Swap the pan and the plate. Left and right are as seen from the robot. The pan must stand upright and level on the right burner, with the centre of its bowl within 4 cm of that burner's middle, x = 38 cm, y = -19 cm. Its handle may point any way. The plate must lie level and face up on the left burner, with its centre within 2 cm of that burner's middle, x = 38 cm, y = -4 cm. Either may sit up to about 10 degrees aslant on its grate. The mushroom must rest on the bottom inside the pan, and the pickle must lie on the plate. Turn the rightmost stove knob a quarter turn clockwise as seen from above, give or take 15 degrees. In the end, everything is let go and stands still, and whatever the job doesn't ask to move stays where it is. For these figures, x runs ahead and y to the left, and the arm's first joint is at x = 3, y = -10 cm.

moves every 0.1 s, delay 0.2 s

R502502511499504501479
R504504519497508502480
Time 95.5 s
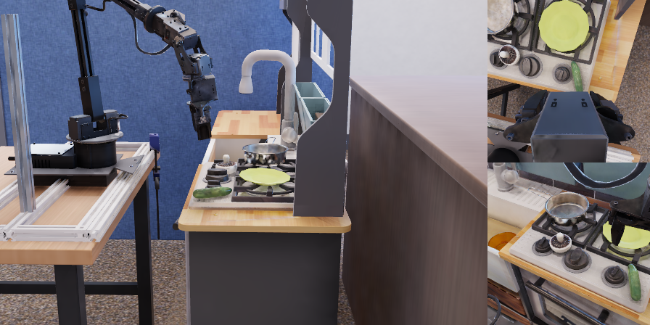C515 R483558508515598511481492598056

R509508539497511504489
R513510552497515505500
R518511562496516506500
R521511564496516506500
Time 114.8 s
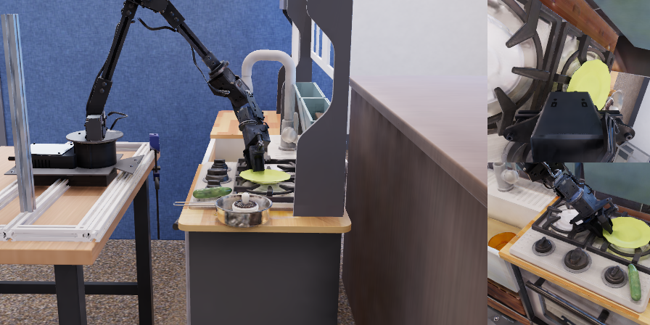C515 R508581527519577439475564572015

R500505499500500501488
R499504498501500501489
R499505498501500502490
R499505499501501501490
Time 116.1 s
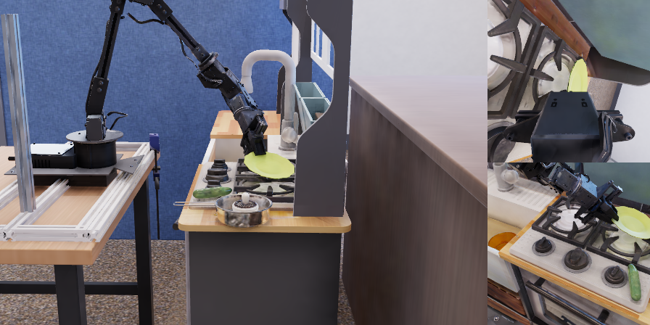C515 R509571524534565432469576557004

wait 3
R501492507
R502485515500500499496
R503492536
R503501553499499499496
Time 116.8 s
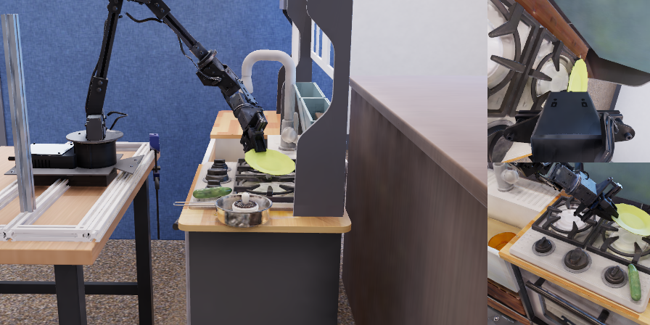C515 R509569525535564432469576557004

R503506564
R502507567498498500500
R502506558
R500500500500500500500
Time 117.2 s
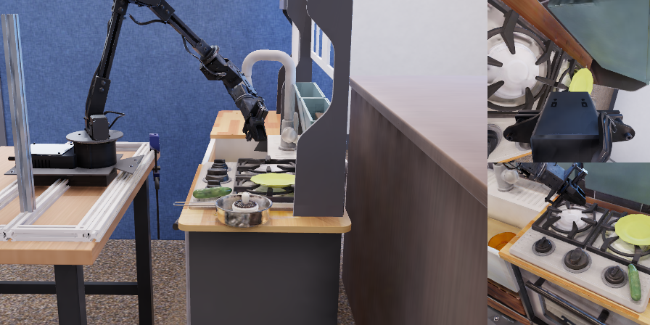C515 R510568544536563431471578556000

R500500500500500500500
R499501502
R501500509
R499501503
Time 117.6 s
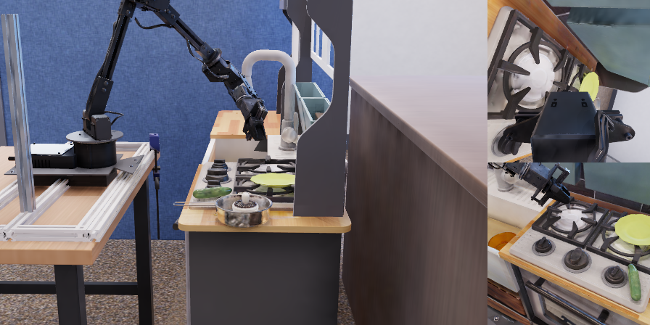C515 R511569551536562430471578555000

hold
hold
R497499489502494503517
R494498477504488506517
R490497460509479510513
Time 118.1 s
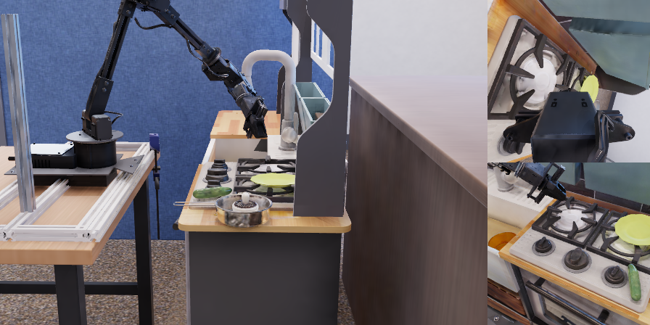C515 R511569553538563432469578555002

R488496445513474513500
R485494436514472513500
R486494442513477512500
R491494456509487506500
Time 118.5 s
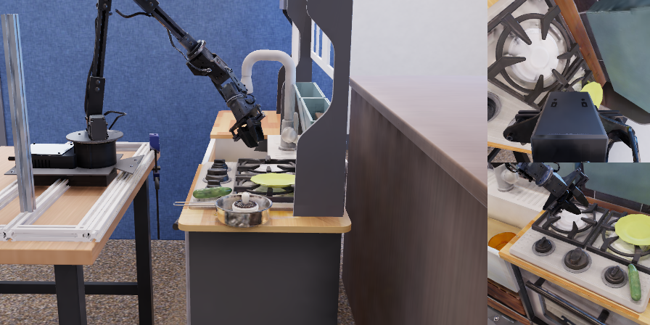C515 R507570539545578457436562546016

R497499465507489504500
R500505468507487505500
R499516475504494504500
R498524483
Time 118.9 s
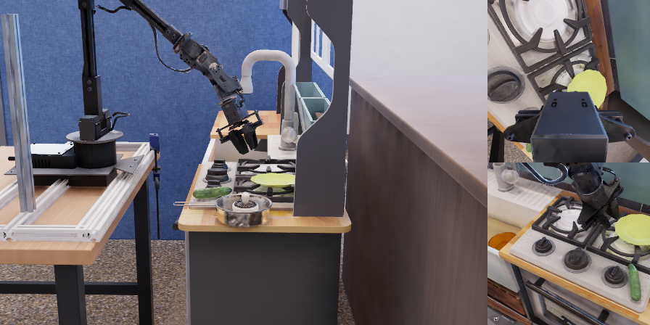C515 R504570524541589481417546533016

R496519493
R496509498
R499502498
hold
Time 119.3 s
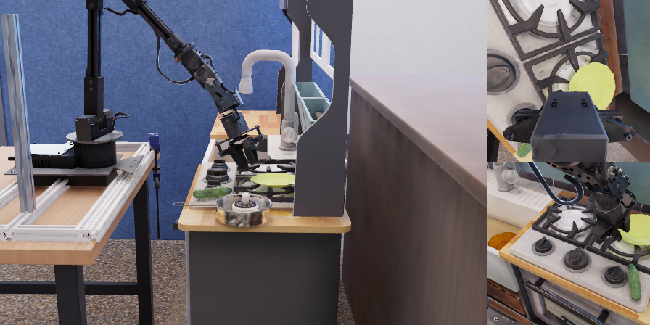C515 R504575520541590484416544532016

hold
R505503497
R510504495499501499500
R510508495
R508510495
R507511496
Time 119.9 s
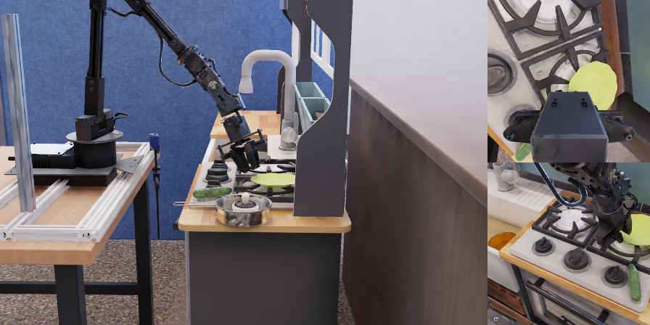C515 R505577519540590484416544533016

R506511496
R508507496
R508505495
R507505497500500499492
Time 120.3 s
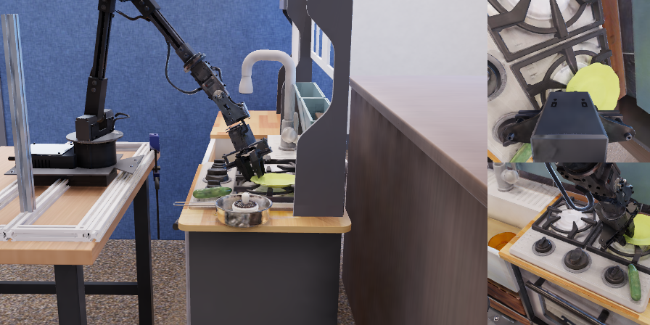C515 R508581517540590483416544533016

R508506498500500499492
R507505498500500499483
R506504498500500499483
R506504498500500499484
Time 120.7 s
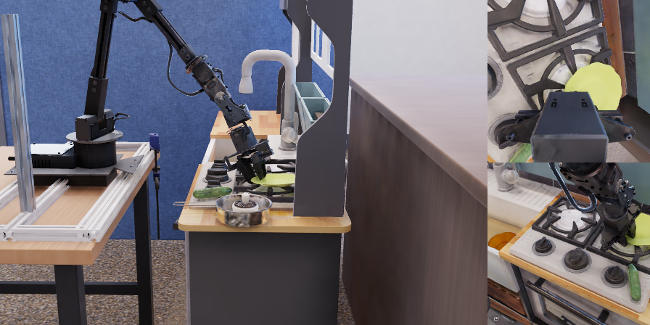C515 R508582517540590483416544533017

R506504498
R507504498
R506497500498507494490
R505489500495516489490
R503484500493521487490
R500485501493516491488
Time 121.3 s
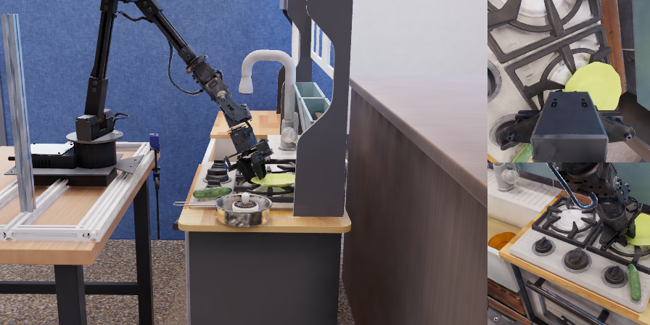C515 R508582517540589480418545535016

R497481501490520490491
R499477500490523488493
R504475504490518488495
R501488504495509495500
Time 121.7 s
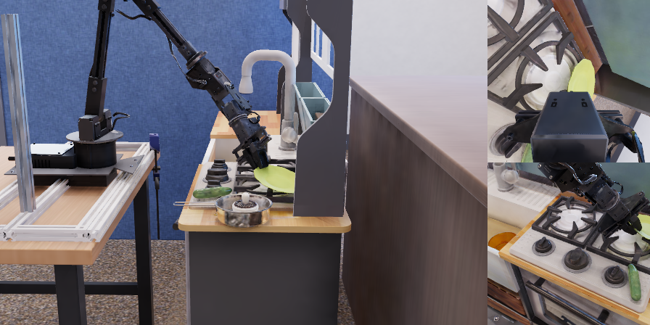C515 R510574514545576454446565554005

R497501503499501501500
R497503500
hold
hold
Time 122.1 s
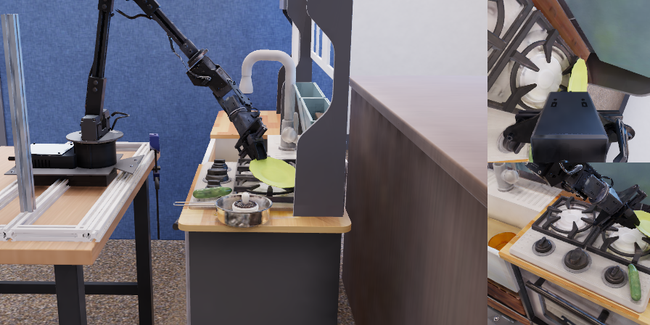C515 R509571515543570444456571555003

hold
R503491510499500499497
R506483520499501497497
R505490543498504497497
R505499561497505497497
R504505574497504498497
R503505576496504498497
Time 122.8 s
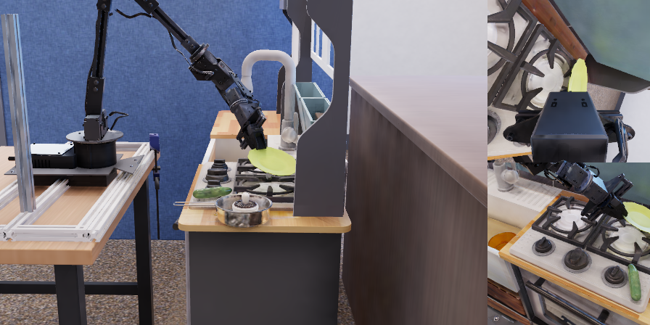C515 R510568524541568439461574556003

R503504573496504498497
R502504569497503498497
R501511548
R500518530499501500497
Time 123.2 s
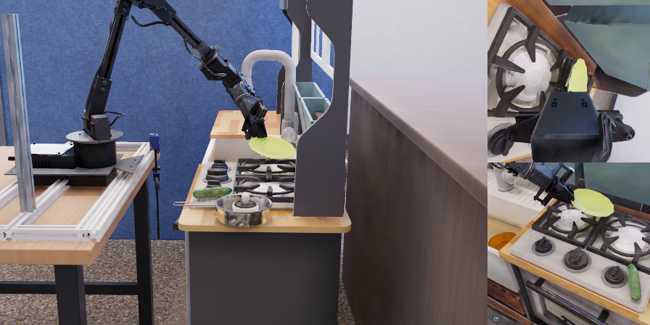C515 R511569551538563432469578555003

R498519512498501501497
R499517502498499501497
R499513500499499500514
R499511500500499500507
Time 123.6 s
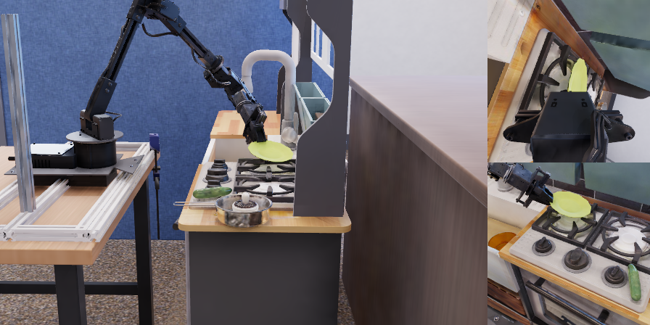C515 R511574561537562430470579554003

R499509501500499501517
R499507500500500500511
R500504501500500500507
R500502501
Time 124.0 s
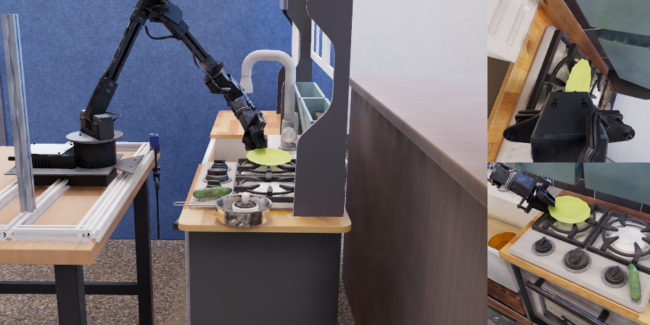C515 R510578561536562430470579554018

hold
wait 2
R498492508501500499500
R496483514501500498500
R495475514
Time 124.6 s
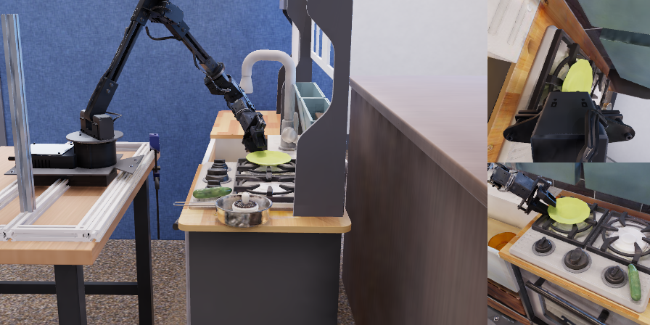C515 R510578561536562430470579554022

R496469512
R491472492507501502515
R485478473512502505515
R479488454517503508509
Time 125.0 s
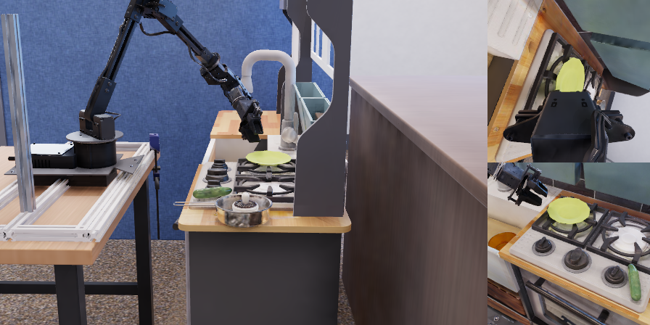C515 R508571565537562431469578554025

R478498442520504509500
R477501436521505509500
R476500436522506509500
R476500436522507508500
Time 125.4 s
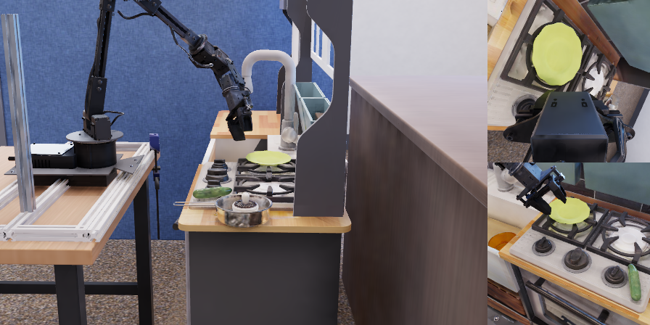C515 R500568549526581448458558570037

R477501436521508508500
R478501436520508509500
R480501434520508509500
R482504444518508508500
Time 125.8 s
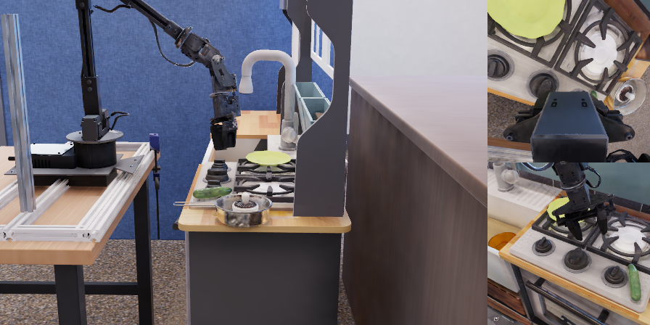C515 R492569529512596473454530584037

R484507454515507507500
R487518474509505505500
R490524488503504503500
R495516498
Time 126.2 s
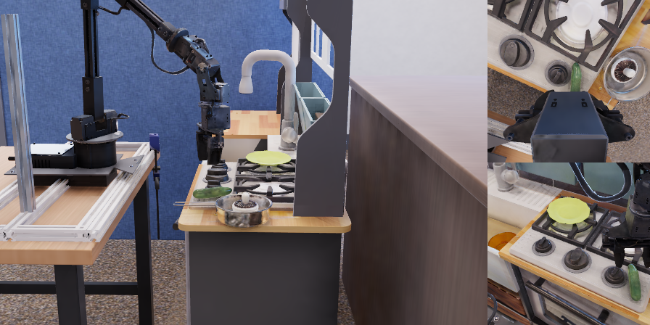C515 R485571508499600499457501590037

R497506500
hold
hold
R499507500
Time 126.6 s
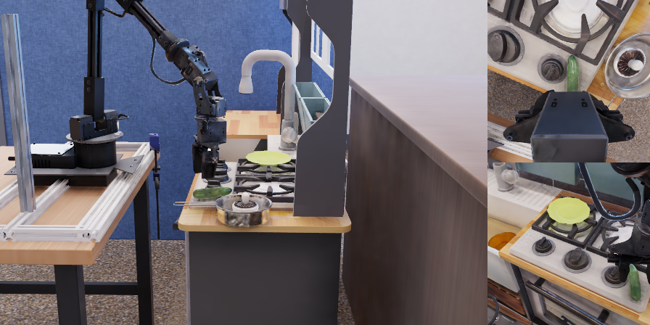C515 R483576506497600501459498591037

R500513499
R499518501
R498518501
R498517501
R498516500
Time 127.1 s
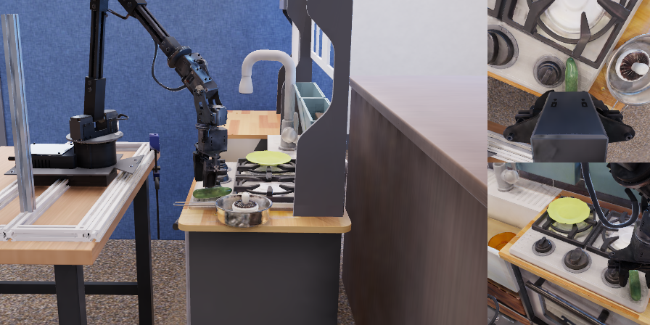C515 R484581505498600500459499591037

R498510501501500500462
R498504501501500500462
R499501500501501500476
R499501500500501500483
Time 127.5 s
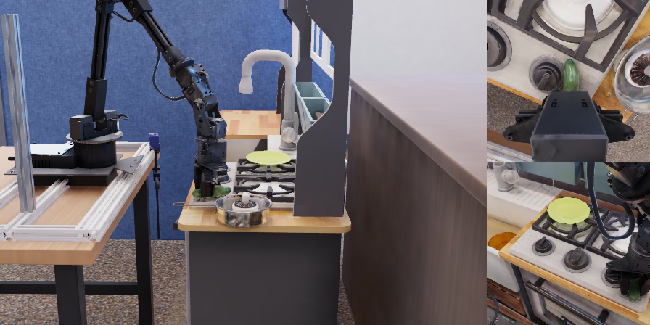C515 R483585506498600501458499591020

R499501500500500500483
R499500500500500500483
R502487499500501499490
R504473497499501498490
R503469498
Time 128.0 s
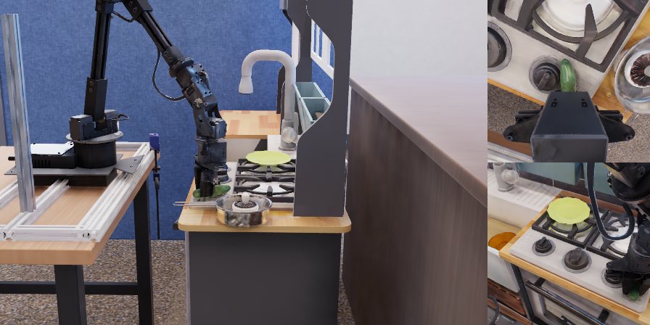C515 R483585506498600501458498591017

R504470497
R499486500500500500490
R497499501501500501490
R497502501
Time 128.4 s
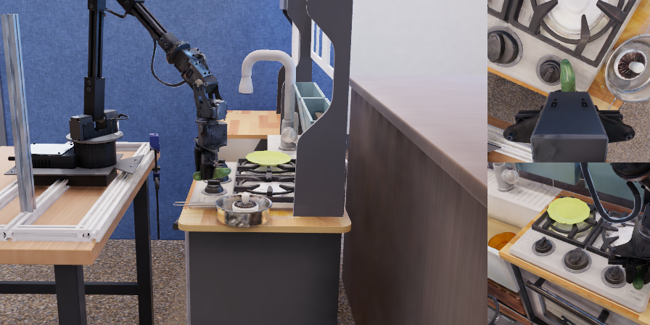C515 R484577506498600501458498591017

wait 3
R506491507499502499490
R512484513499504498490
R521489532499506499490
R529496549500509500490
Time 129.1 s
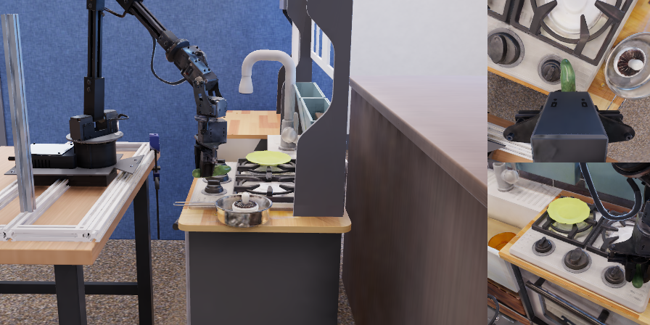C515 R483576506498600502461498592017

R533500560501508500490
R535499562500508500490
R534500562500508501490
R533499563500508500490
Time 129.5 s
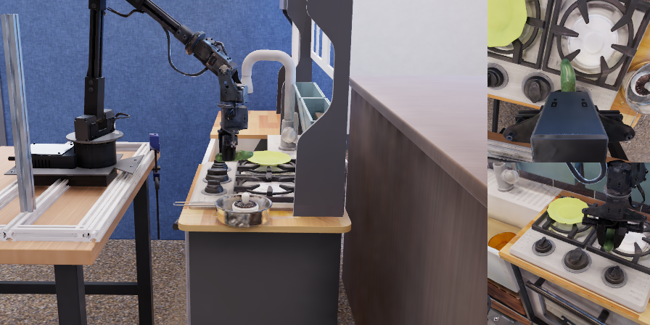C515 R495573524499600501478499598017

R530500557500508500490
R527501552500507500490
R515512535500503501490
R507522519500500500490
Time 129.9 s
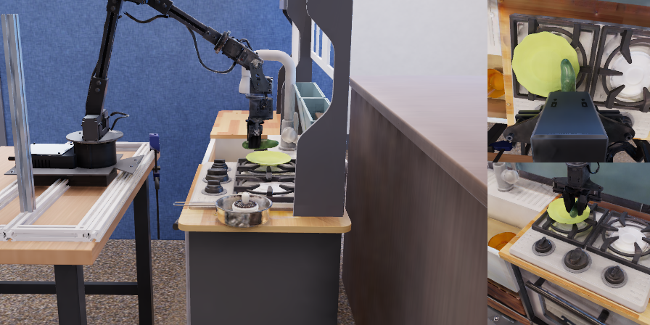C515 R507572546499600500494499600017

R500522507500501501490
R498517502
R499508501500500500514
R501500502500500499511
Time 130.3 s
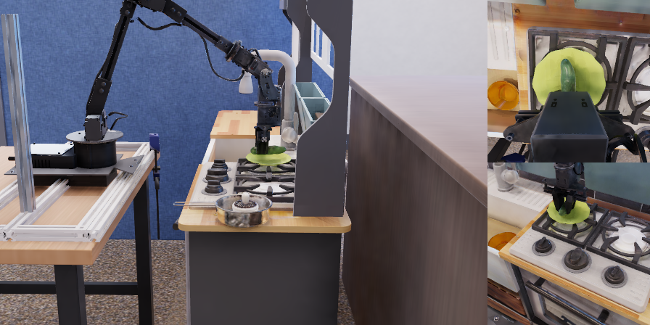C515 R510578553498600500495500600017

R502498501500501499509
R502499501
hold
hold
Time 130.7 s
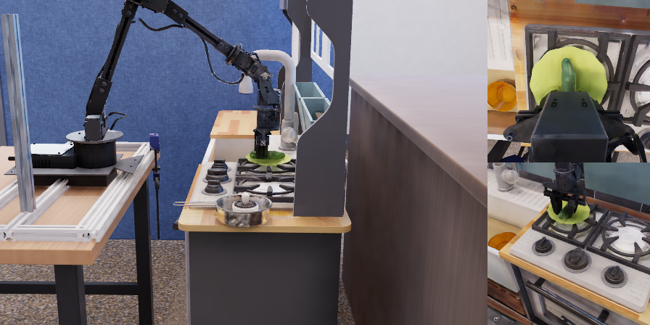C515 R510579553498600500495500600028

hold
R501486500
R502473498500500498500
R492479482500500498493
R480487467500499499493
R469496451500501500495
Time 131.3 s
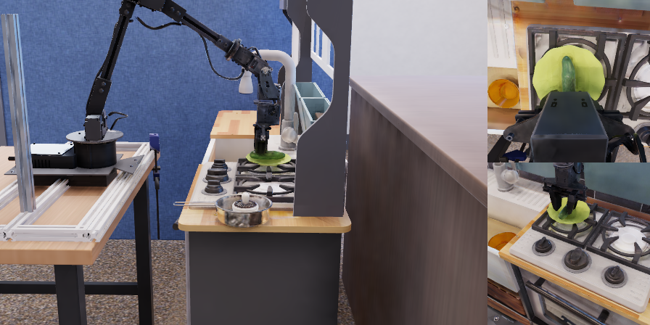C515 R510575553498600500495500600026

R466499442
R465499439
R465499440
R472502451
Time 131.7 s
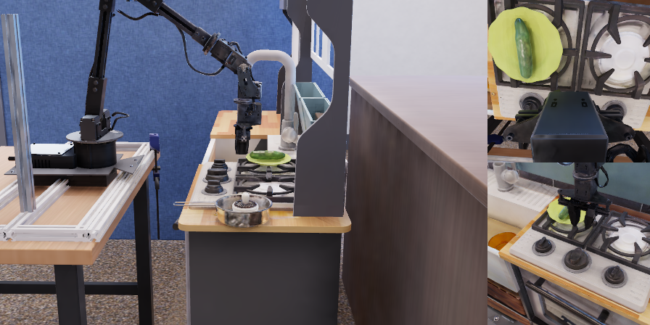C515 R500573538497600501493499600021

R477504461
R486515478500502501500
R493525491
R497523498
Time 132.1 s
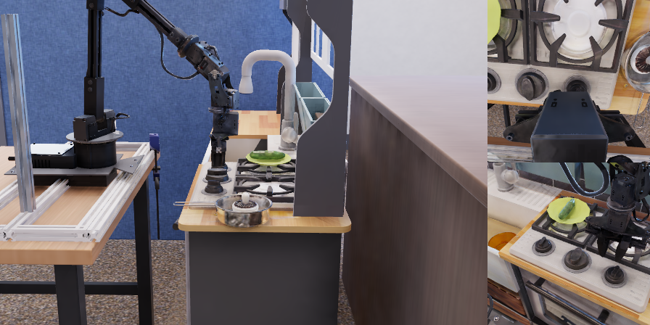C515 R488575517498600501495499600020

R497519500
R499509500501499501479
R498504500501499501479
R499502500501500500491
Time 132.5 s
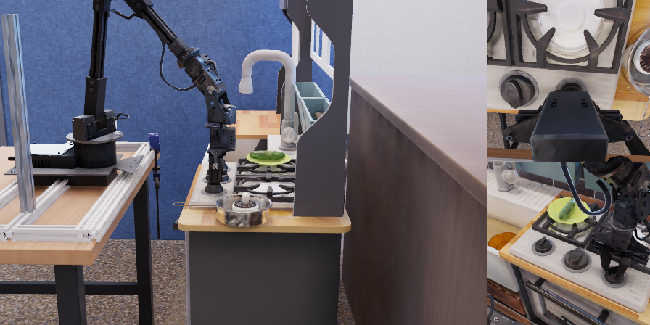C515 R488582516499600500496500600015

R499502501500499501491
R498502501500499501491
R499502501
R499502501
R498502501
R498502502
R498502502
R499501501
R498502501
R499502501
R499502501
R498502501
R498502501
R498502502
R498502502
R498501501
R498502501
R499502501
R498502502
R498502501
R498502501
R498502501
R499502502
R498502501
R498502501
R498502501
R499501501
R499502501501511501491
R498502501501522501491
R499502501500533501492
R499501501500542501493
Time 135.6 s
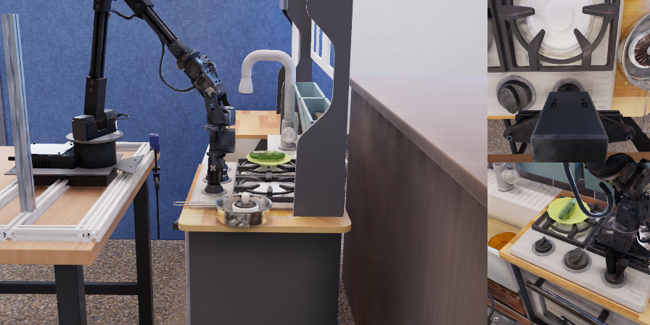C515 R488582515500600500509500600008

R499501501500544501493
R499502501500544501493
R499502502500544501493
R499501502500544501493
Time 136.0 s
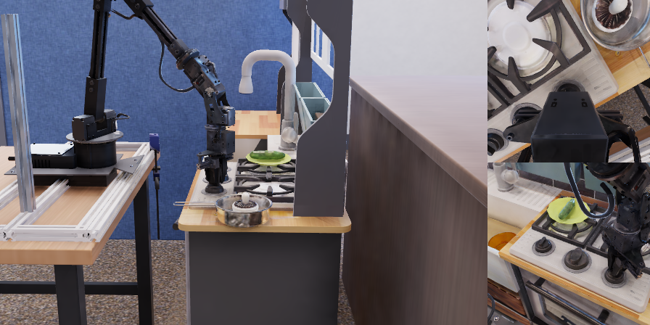C515 R488582515500600500565500576007

R499501502500543501493
R499501503500543501493
R499501503500535500493
R499502503500525501493
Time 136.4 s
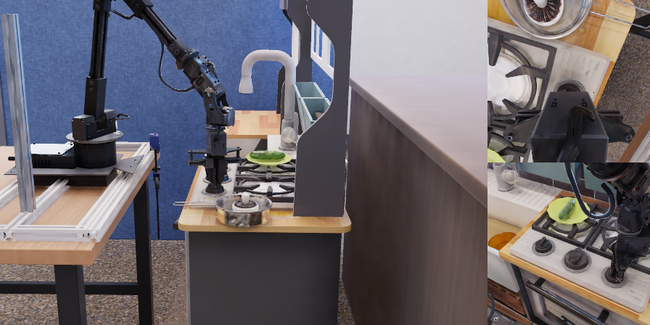C515 R488582515500600500596500527007

R499501503500512501515
R499501504500502501515
R500501504501499500512
hold
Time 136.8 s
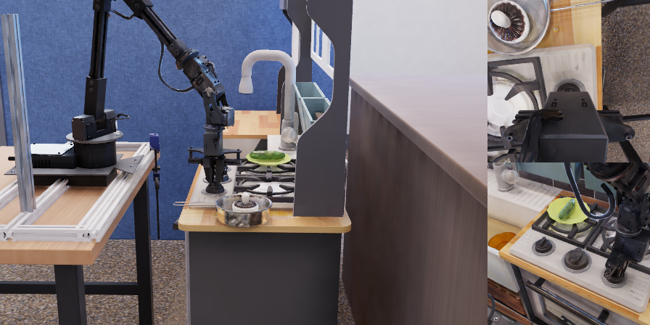C515 R488582515499600500599501487009

R499501501
hold
R499501501
hold
R498501501
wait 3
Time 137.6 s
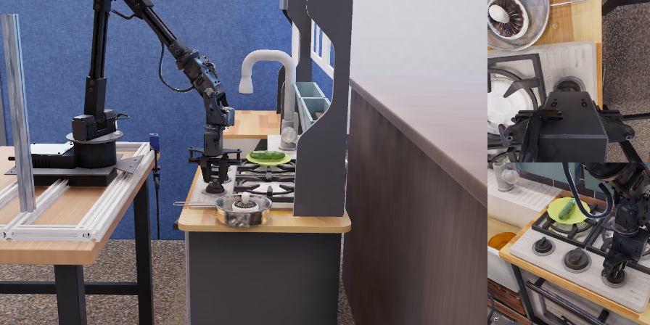C515 R488582516499600501599501488021

hold
R503487499499500499500
R505475498499500498500
R507476489500491497506
R509482481501483496506
R507491470502475497500
